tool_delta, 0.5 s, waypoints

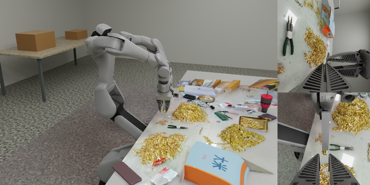R 162 702 1583, 5 94 34, 99 1 -16, 29. L 171 711 1620, -15 34 -93, -5 -94 -34, 3. Base. Camera 849, 0 34 94, 100 0 0

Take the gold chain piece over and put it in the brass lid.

R437494471502489455501 L614464351539533513497 B500500500
